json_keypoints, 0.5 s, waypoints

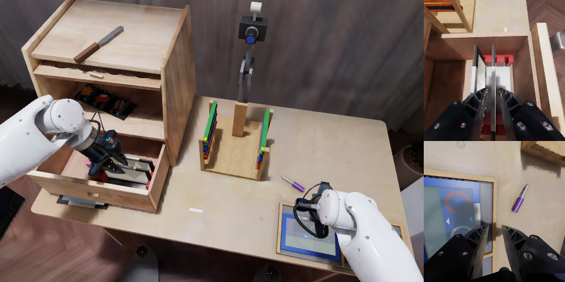R 422 -337 56, 34 -1 -94, 94 -3 34, 25. L 432 261 123, 1 -37 -93, -100 3 -2, 19. Camera 84 -72 861, 55 9 -83, 15 -99 0
{"right": {"points": [380.9, -335.3, 169.1, 400.8, -336.1, 48.7, 442.7, -337.6, 63.9]}, "left": {"points": [431.1, 305.8, 234.3, 412.3, 261.6, 122.5, 451.6, 260.2, 123.4]}}

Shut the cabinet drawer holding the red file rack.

{"right": {"points": [380.8, -335.4, 169.1, 401.0, -336.2, 48.8, 442.3, -337.7, 63.8]}, "left": {"points": [404.9, 285.2, 298.5, 390.3, 251.2, 182.6, 430.5, 250.0, 184.9]}}
